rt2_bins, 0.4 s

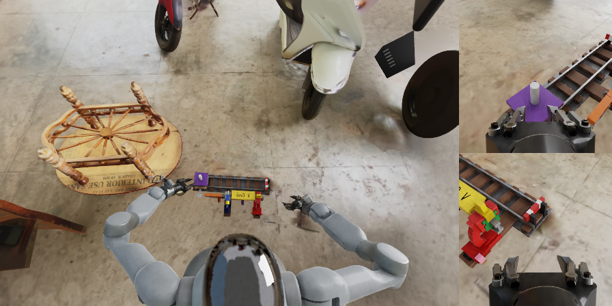R 462 -315 151, 47 33 -82, 57 -82 0, 64. L 586 262 138, 53 -54 -65, -71 -70 0, 34. Camera 46 17 1541, 47 1 -88, 0 -100 -1

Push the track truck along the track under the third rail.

0 128 128 128 128 128 128 85 144 111 118 127 128 128 165
